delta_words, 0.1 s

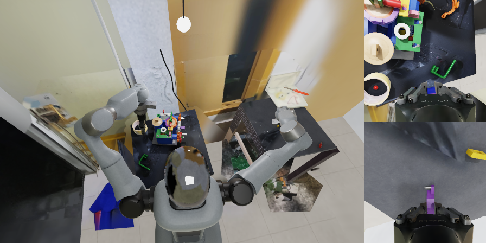R 773 1207 650, 60 80 -5, 21 -9 97, 16. L -263 1051 591, -6 96 -27, 6 -26 -96, 16. Camera 1247, -2 84 54, 100 2 0

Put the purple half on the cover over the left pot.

R up 3 tipaway 0 close 16 L right 0 open 1
